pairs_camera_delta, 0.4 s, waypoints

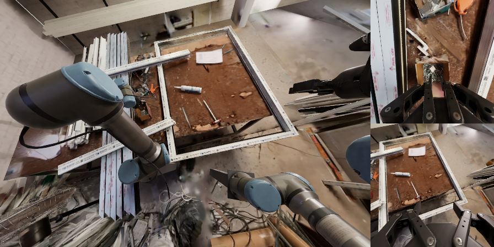R 426 -114 371, 14 -14 98, 99 8 -13, 87. L -387 -138 934, 8 36 93, 95 -32 4, 26. Camera 904, -8 -36 -93

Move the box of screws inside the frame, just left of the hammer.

L: position x=+38 y=-7 z=-8 rotation rx=-0.1 ry=-0.8 rz=-2.0 grip=-1
